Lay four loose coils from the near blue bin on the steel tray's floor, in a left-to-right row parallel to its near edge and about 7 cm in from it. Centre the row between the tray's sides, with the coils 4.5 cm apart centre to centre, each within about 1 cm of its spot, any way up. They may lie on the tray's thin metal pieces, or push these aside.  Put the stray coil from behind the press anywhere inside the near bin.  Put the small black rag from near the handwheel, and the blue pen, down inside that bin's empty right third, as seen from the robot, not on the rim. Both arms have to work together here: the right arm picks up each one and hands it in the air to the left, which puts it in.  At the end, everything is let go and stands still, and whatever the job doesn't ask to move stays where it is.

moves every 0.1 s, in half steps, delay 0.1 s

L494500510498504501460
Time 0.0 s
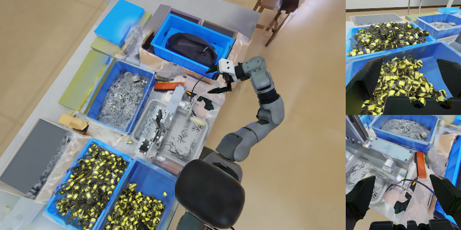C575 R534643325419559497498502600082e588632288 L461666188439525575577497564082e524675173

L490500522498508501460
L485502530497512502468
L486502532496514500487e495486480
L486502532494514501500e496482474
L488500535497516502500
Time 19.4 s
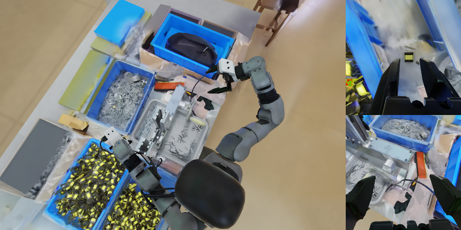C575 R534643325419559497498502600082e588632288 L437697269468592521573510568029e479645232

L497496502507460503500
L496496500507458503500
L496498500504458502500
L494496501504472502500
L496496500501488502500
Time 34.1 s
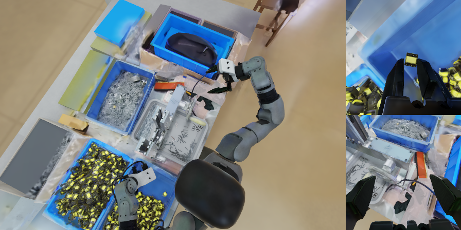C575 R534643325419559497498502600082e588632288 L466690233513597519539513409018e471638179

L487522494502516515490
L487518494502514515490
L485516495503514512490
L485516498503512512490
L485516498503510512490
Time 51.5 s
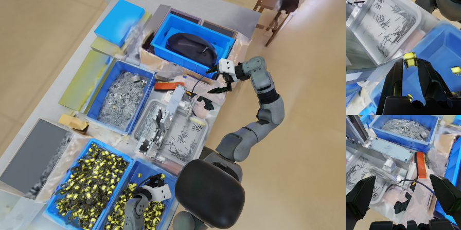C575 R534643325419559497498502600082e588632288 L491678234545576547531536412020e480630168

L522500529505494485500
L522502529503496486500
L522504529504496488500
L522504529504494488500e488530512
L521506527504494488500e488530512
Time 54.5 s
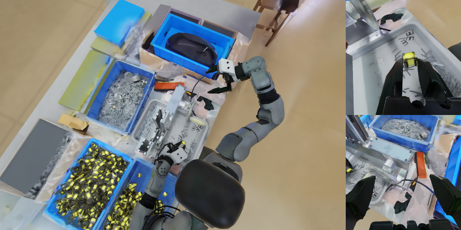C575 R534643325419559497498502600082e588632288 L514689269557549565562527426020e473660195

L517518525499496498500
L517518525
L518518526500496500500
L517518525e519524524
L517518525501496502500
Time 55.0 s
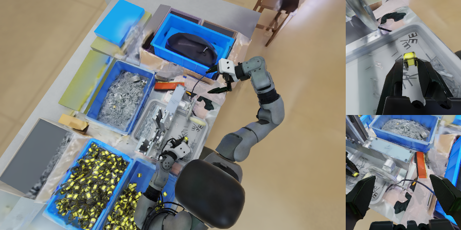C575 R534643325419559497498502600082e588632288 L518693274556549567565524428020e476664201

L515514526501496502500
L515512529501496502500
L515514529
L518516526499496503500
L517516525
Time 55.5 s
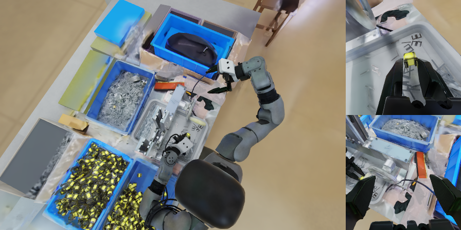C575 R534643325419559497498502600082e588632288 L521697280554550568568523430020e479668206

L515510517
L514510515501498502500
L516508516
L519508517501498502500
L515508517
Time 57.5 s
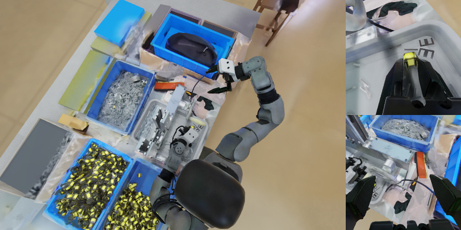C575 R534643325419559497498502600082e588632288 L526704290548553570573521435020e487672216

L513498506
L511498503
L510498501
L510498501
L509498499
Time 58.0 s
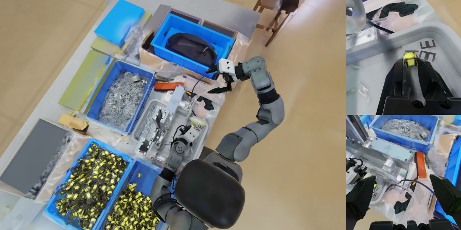C575 R534643325419559497498502600082e588632288 L527704291548553570573521435020e488672216

L509498499
L509498499
L506498499
L504498500
hold
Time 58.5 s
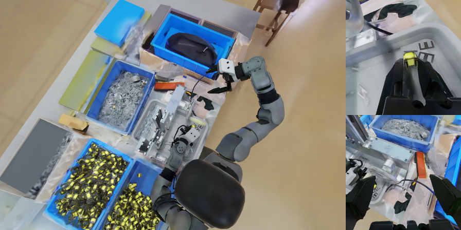C575 R534643325419559497498502600082e588632288 L528704291548553570572522434020e488672217

hold
hold
L500498500500500500514
L500498500500500500514
L501498502500500500510
hold
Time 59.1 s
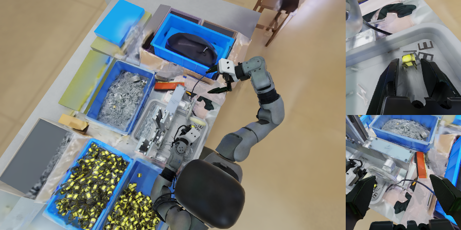C575 R534643325419559497498502600082e588632288 L528704291548553570572522434033e488672216

hold
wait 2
L493494492499502503500
L488486484
L488478477500506504500
L490476476499506503500
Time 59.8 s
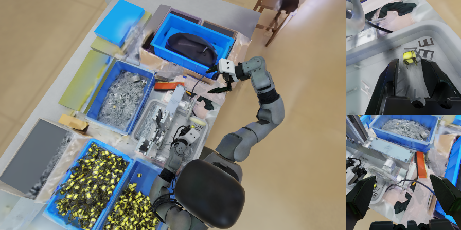C575 R534643325419559497498502600082e588632288 L526703289547554569571524433033e486671215

L488474477499506503500
L488476477498506504500
L491480482
L490482480500506504500
L488484477501508506500
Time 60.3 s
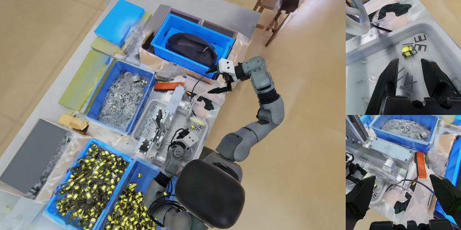C575 R534643325419559497498502600082e588632288 L524699284548557567567525430033e482668213

L486482473501512509500
L488482472501512509500
L490484471500512507500
L491484473500512507500
L490484471500512507500
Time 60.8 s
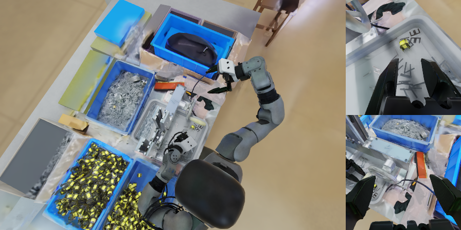C575 R534643325419559497498502600082e588632288 L521696278550560563559530425033e477664209

L490486471501512509500
L487486470501512509500
L489486469499512510500
L487486470499512510500
L490488476500512507500e491490482
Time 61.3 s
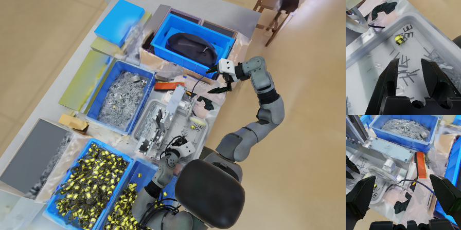C575 R534643325419559497498502600082e588632288 L518692272551564558549533420033e473660205

L487490475501512509500e492490479
L485484479502510511500
L481482476501510513500
L481482476500512512500
L480484475500512512500
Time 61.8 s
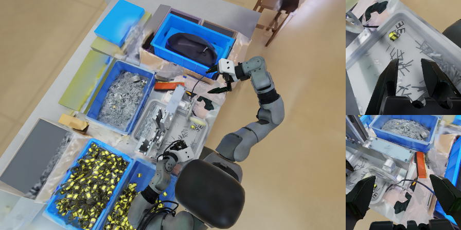C575 R534643325419559497498502600082e588632288 L515690266551569552540535415033e471656202

L484486481502510508500
L485486483501510509500
L483486480499510510500
L479484477500510512500
L478484476500510512500
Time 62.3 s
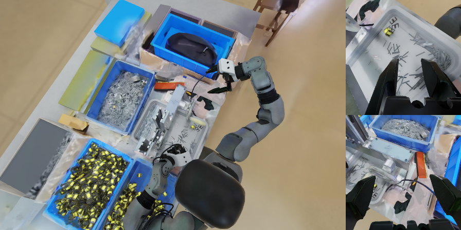C575 R534643325419559497498502600082e588632288 L512688261550573547530536412033e469651198

L479482477501512513500
L486486485501508509500
L485488483501508509500
L482488481500508512500
L475486478499510514500
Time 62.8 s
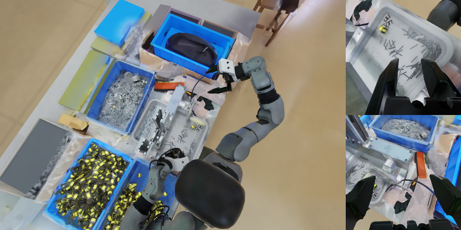C575 R534643325419559497498502600082e588632288 L508685256548577542521537409033e468646194

L479486477499512514500
L479486477498512513500
L478486476497512514500
L477488477497510514500
L477488477498510515500
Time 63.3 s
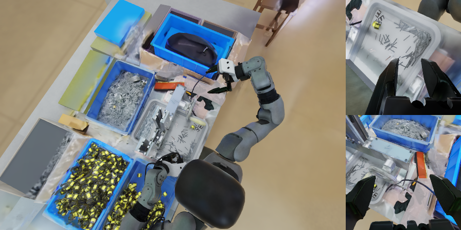C575 R534643325419559497498502600082e588632288 L504683250544582536509536407033e467641190

L476488475498512515500
L478488478499510514500
L479490477497510514500
L478490476497510514500
L476490475496510516500
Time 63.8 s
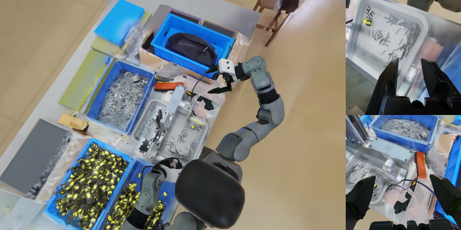C575 R534643325419559497498502600082e588632288 L501681245539587531498534406033e468637187

L475492473496510516500
L479492477497510514500
L478494478497510514500
L477496477497510514500
L475496473496510516500
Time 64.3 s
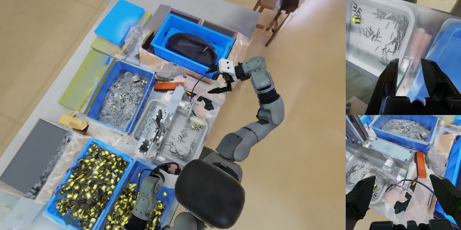C575 R534643325419559497498502600082e588632288 L497680239531592524486529405033e469634183

L472496472496510516500
L479496480497508514500
L479500480496508512500
L477502477495508515500
L474504471493508516500
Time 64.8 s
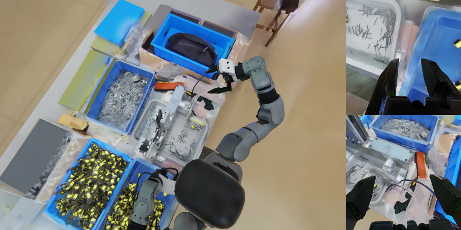C575 R534643325419559497498502600082e588632288 L493679234524595518475524406033e471632179

L474504471493508516500
L479502477494508513500
L478504476494508513500
L479506473492508514500
L477508469490508515500
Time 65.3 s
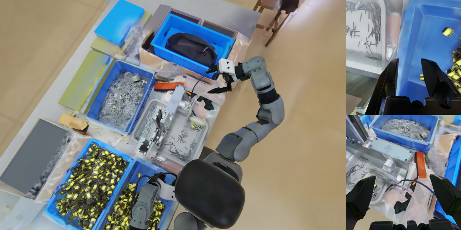C575 R534643325419559497498502600082e588632288 L489680230515598514467519407033e473630177

L479510468489508513500
L479508473493506511500
L479508473493506511500
L478510471491508512500
L476510468489508513500
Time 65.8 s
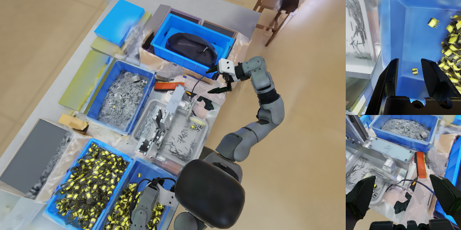C575 R534643325419559497498502600082e588632288 L485681224505600508458509410033e475629174

L475510466489508513500
L480510470490506511500
L481510472490506511500
L480510470490508511500
L476510468489508513500
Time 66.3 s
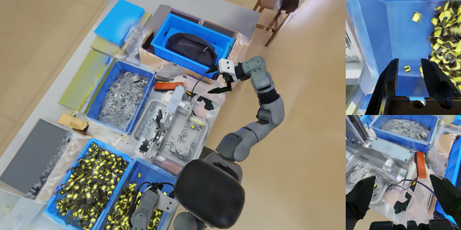C575 R534643325419559497498502600082e588632288 L481683218496600502450500413033e477629172

L475510466488508512500
L478508471490506511500
L478508471490504511500
L481508472490504511500
L481508472490506511500
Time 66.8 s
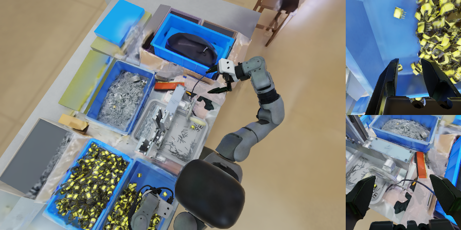C575 R534643325419559497498502600082e588632288 L477684213488599497445490417033e478628170

L482508474489506509500
L482508474491504508500
L485506474491502508500
L488506479494500506500
L490506483493502504500
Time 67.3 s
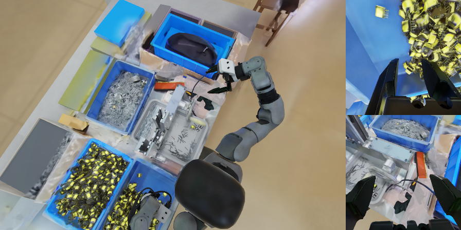C575 R534643325419559497498502600082e588632288 L474685209480598492442482421033e480628169

L490506483493502504500
L491504482493502504500
L491504482495500503500
L491504482495500503500
L492504484494500501500
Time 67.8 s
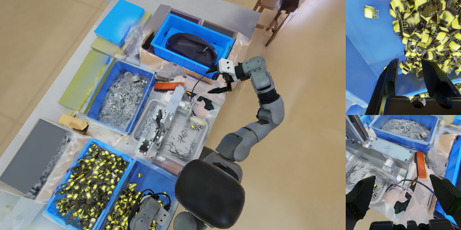C575 R534643325419559497498502600082e588632288 L472685207476597490439477424033e480627168

L492504484494500501500
L492504484494498501500
L491504482495498503500
L491506482495498503500
L491506482495500503500
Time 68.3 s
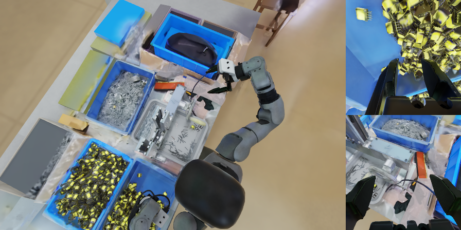C575 R534643325419559497498502600082e588632288 L471685205474596488438474426033e481627168

L492504484495500503500
L492504484493500504500
L494504485494498501500
L496504486
L498504489
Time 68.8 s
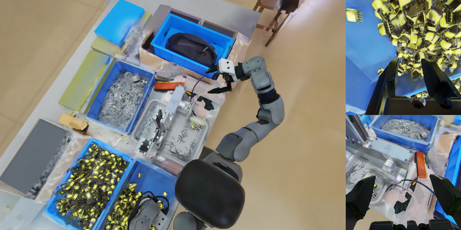C575 R534643325419559497498502600082e588632288 L470686204472595487437471428033e481627167

L499502491
L499502491
L499502491
L498502492
L498502497
hold
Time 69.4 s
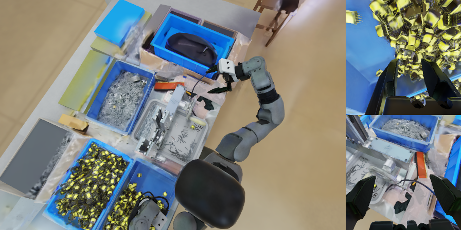C575 R534643325419559497498502600082e588632288 L470686203472595485438471427033e482627167

hold
hold
L497506499
L496512498500498500500
L493516497
L495514499501496502500
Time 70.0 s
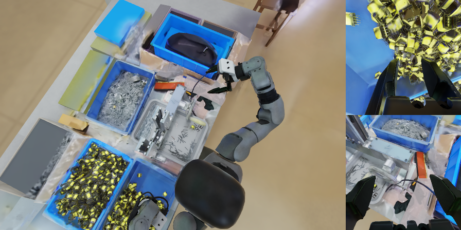C575 R534643325419559497498502600082e588632288 L470688202473595484439470427033e481627167

L493512500
L494512501
L496510500
L496510500
L496510500
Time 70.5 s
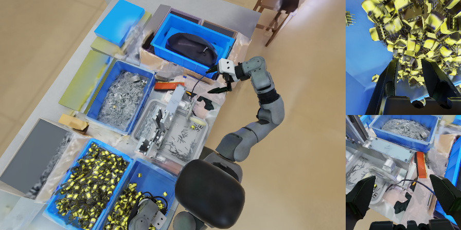C575 R534643325419559497498502600082e588632288 L469690201472595484440470426033e481628167

L496510500
L497510502
L497510502
L497510502
L496510500500498500500
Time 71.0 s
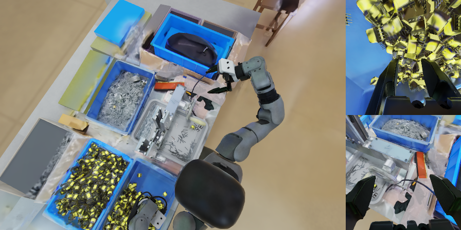C575 R534643325419559497498502600082e588632288 L468693201472595484440470426033e480629168

L496510500
L497510499
L498506501
L499504503
hold
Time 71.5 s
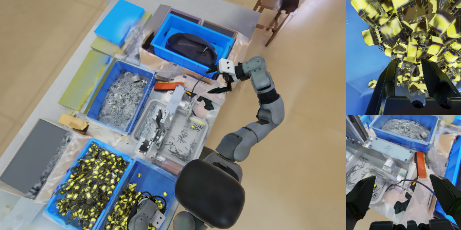C575 R534643325419559497498502600082e588632288 L467694201472595483440469426033e480630168

hold
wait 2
L499500503500500500494
L500500500500500500494
L500500500500500500487
L499498498500500500487
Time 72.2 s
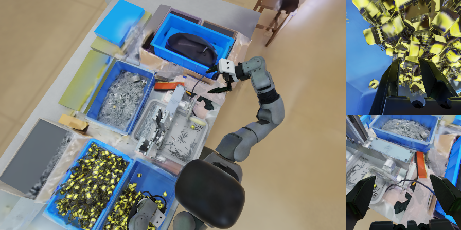C575 R534643325419559497498502600082e588632288 L467694201472595484440470426024e480630168

L499498498500500500487
L500498500500500500489
L498498501500500500489
L498500501500500500494
L500500500500500500494
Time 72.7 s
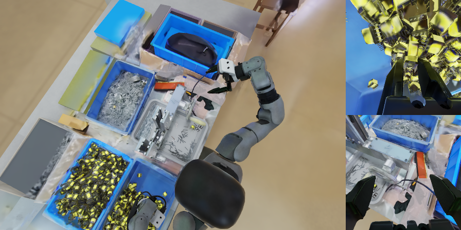C575 R534643325419559497498502600082e588632288 L467694201472595483441470426019e480630168

L504488502500500500494
L508478505500502500504
L509468507
L510476506
L508474502
